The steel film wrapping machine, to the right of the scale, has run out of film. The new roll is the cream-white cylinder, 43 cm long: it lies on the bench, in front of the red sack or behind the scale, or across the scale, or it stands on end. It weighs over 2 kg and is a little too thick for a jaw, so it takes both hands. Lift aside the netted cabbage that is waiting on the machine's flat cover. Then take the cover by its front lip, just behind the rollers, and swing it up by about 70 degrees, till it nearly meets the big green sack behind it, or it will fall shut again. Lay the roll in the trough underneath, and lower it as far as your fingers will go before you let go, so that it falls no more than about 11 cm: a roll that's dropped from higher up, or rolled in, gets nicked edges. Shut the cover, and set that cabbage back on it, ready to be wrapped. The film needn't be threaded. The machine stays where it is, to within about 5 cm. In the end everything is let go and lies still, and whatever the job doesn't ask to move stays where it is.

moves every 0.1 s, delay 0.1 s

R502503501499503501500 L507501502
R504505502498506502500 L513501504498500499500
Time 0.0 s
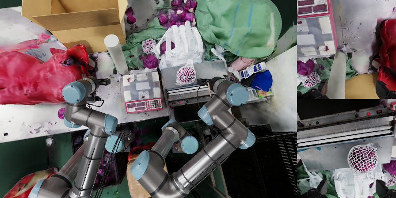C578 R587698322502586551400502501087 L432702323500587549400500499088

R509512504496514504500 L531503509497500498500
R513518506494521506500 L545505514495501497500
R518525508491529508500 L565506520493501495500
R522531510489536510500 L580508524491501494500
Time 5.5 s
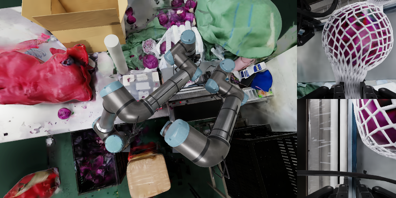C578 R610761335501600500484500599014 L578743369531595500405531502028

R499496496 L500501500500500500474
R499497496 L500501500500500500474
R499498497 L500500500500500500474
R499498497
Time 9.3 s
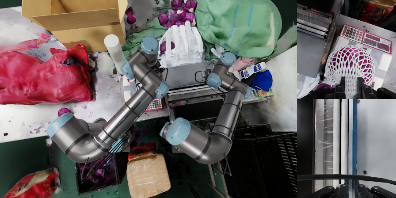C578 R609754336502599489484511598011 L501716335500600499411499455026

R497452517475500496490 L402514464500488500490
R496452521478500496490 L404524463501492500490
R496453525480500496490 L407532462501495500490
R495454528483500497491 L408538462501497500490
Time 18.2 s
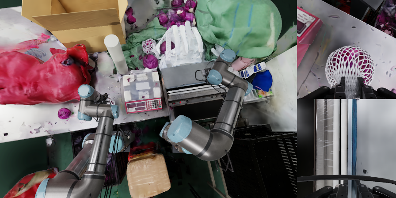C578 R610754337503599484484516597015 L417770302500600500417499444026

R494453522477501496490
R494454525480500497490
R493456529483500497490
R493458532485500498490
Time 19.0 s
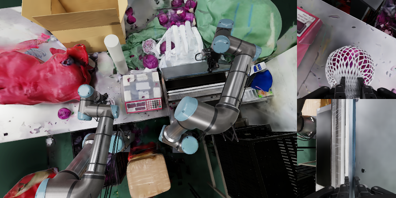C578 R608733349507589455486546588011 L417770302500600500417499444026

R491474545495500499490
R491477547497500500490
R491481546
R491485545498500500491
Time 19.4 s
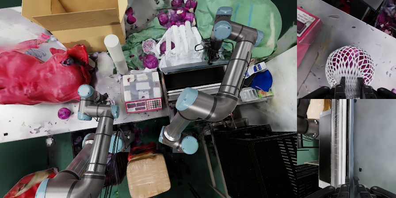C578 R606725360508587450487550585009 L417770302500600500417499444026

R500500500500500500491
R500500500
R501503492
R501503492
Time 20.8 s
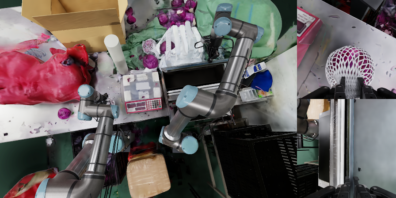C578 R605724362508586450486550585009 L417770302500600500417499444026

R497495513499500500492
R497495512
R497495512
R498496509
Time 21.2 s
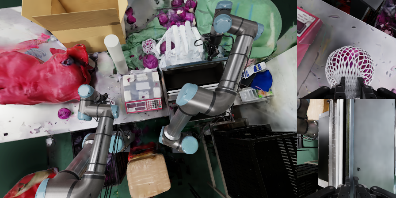C578 R605723365508586450486551585008 L417770302500600500417499444026

R498497508
R498497507
R498497507
R498497507
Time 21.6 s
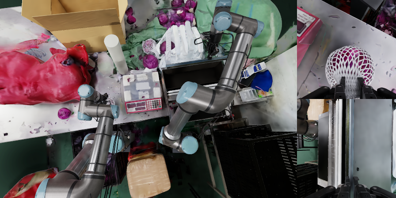C578 R605723367508586450486551585008 L417770302500600500417499444026

R498498507
R498498506
R498498506
R498498505
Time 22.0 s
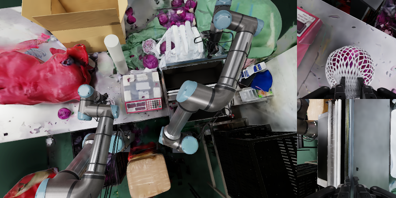C578 R604722368508586450486551585008 L417770302500600500417499444026

R498498505
R499498505
R499498505
R499498504
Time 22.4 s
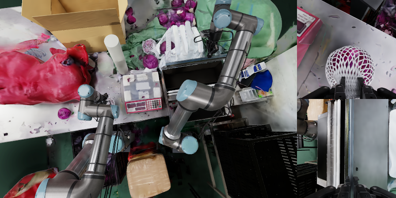C578 R604722370508586449486551585008 L417770302500600500417499444026

R499498503
R499498503
R499498503
R499498504
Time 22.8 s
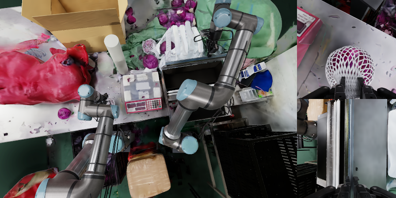C578 R604722370508586449486551585008 L417770302500600500417499444026

R499498504
R499498504
R499498504
R499499503
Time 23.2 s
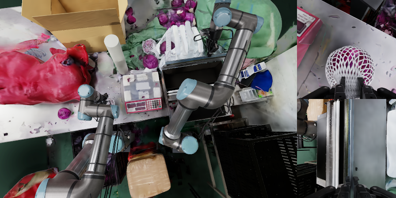C578 R604722371508586449486551585008 L417770302500600500417499444026

R499499502
hold
hold
hold
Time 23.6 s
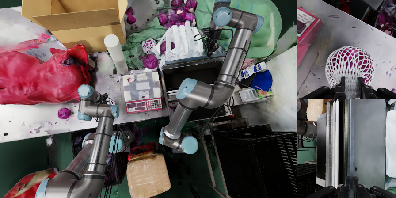C578 R604722372508586449486551585008 L417770302500600500417499444026

R499499500499501500523
R499499500499501500523
R499498500499500500523
R499498500500500500523
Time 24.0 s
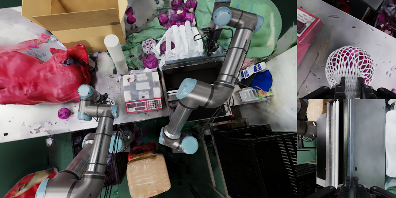C578 R604722372508586449487552585009 L417770302500600500417499444026

R498494502500499500521
R498492505500499500505
R489483506502494501500
R481476506504490502500
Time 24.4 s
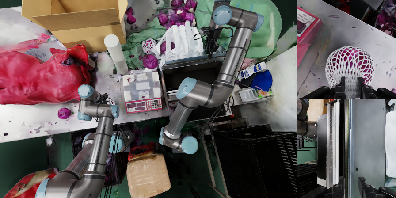C578 R603720372508586449487552585031 L417770302500600500417499444026

R464466504507481504500
R450459501510474505500
R433455500513466506500
R421456499515461507500
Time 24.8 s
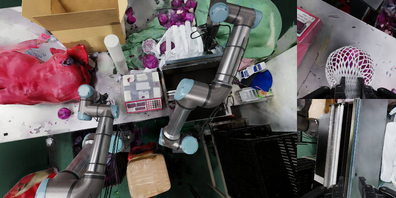C578 R596713374512588455474547584031 L417770302500600500417499444026

R411463502516458507500
R405468505517457508500
R400475509517456508500
R397480512517456508500
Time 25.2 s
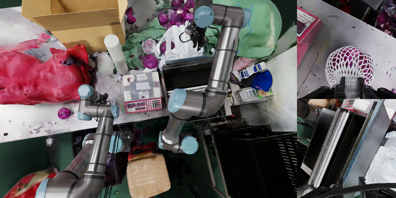C578 R575704374519594472444534576031 L417770302500600500417499444026

R395483514517456507500
R393485515517457507500
R393486515517457507540
R392486515517457507540
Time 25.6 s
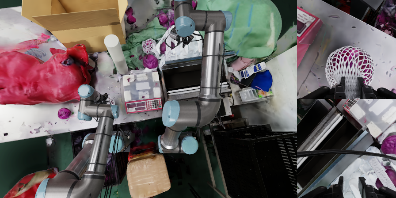C578 R550699378519598492419520554031 L417770302500600500417499444026

R392486515517457508540
R392486515517456508540
R392486515517456508540
R392486515517456507533
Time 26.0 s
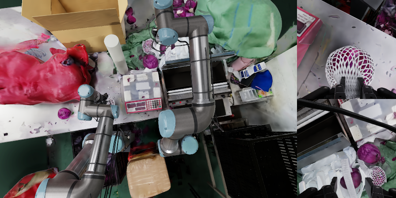C578 R524696381512599512403509524062 L417770302500600500417499444026

R392486515516457507517
R392486515516457507516
R395488514515461507513
R398491514514464506505
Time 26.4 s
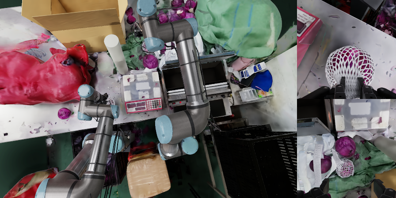C578 R498693385499596527401502489085 L417770302500600500417499444026

R404493513512470505500
R410496512510475504500
R416499511508481503500
R421502510506485503500
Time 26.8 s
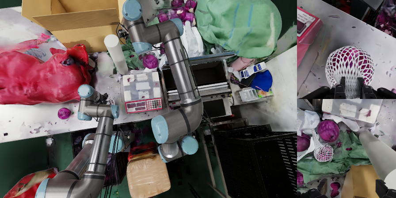C578 R475691388486593534407500463087 L417770302500600500417499444026

R424504510505489502500
R426505509504490502500
R432505509503492501500
R438505508503493501500
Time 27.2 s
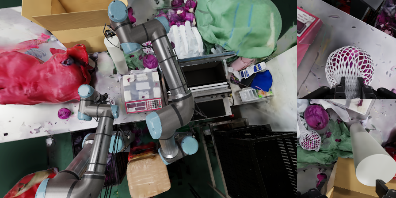C578 R456692390480591537411499453087 L417770302500600500417499444026

R451504506502494501500
R462504505502496501500
R476503503501497500500
R485502502
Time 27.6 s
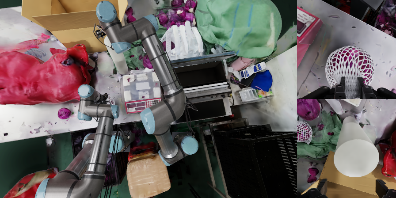C578 R443692392477590537414500449087 L417770302500600500417499444026

R492501501
R497501501
hold
hold
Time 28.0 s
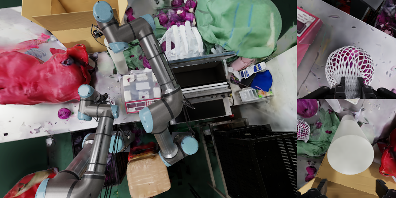C578 R440693392477590537415500448087 L417770302500600500417499444026

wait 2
R500504501
R500507501498500499500
R500513501496500498500
R500519501495500497500
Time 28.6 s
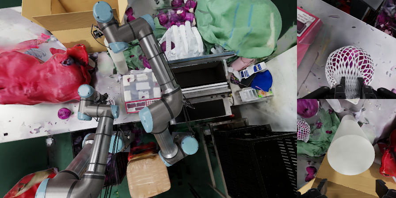C578 R440693392477590537415500448087 L417770302500600500417499444026

R501523500494500496500
R501526500493501496500
R501527499493501496500
R501526499493500496500
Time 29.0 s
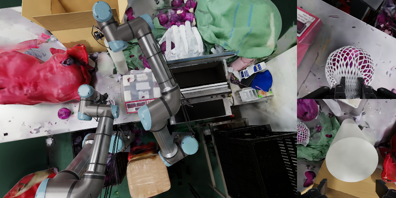C578 R440699392480592533415500448087 L417770302500600500417499444026

R502523497493500496500
R502520496494500497500
R504514494495500497500
R504509492495500497500
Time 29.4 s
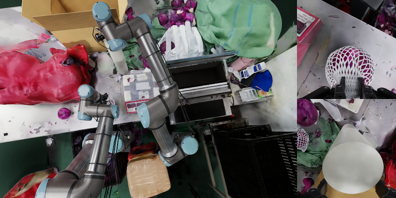C578 R441704392483595527415500448087 L417770302500600500417499444026

R505505491496500497500
R506503490496500498500
R506502490496500498500
R506501490496500498500
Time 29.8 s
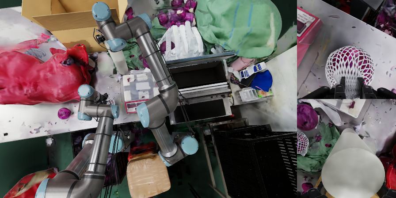C578 R442706390486596524415500448087 L417770302500600500417499444026

R505500491497500498500
R504498493
R503498495
R502499497
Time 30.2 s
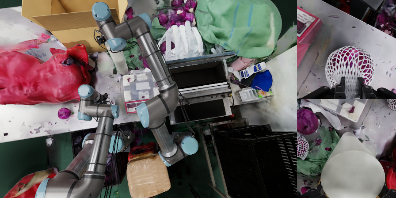C578 R443707388487597521415500448088 L417770302500600500417499444026

R501499498
R501499498
R501499499499500500460
R500499499499500500460
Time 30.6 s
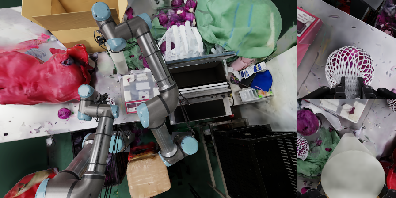C578 R443707388488597521415500448088 L417770302500600500417499444026

R500499499499500500460
hold
hold
hold
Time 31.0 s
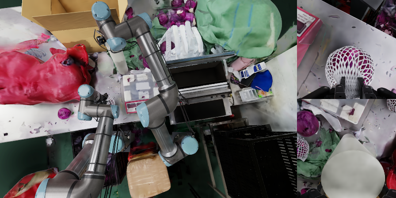C578 R444707387488597520415500448088 L417770302500600500417499444026

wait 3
R501498500
R501496500
R502494498
R502491497
R503489496
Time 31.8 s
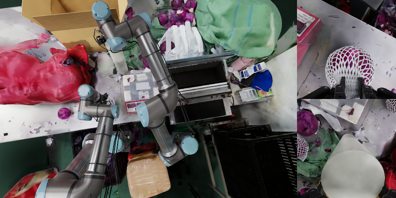C578 R443707387488597520415500448087 L417770302500600500417499444026

R504487495
R504488496
R503489496
R503491497
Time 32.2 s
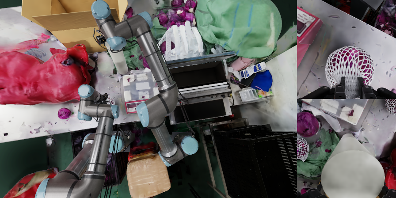C578 R444704386488597520415500448087 L417770302500600500417499444026

R502493498
R502495499
R501496500
R501497500
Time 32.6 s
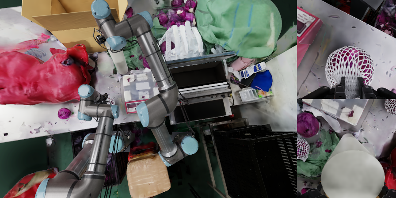C578 R444703386488597520415500448087 L417770302500600500417499444026

R501498500
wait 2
R499500499
R498499497
R494499495
R491499492
R487498487
